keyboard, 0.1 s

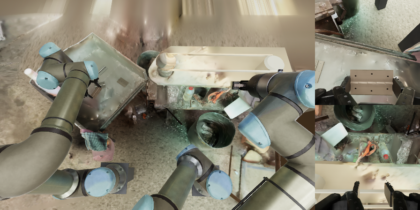R 317 554 291, 0 87 49, -100 0 1, 45. L -367 821 390, 30 94 -18, -45 -3 -89, 74. Camera 1461, -1 94 35, 100 1 0

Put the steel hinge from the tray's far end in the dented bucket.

R> x1 L> d11 r8 s7 e2 l1 x40
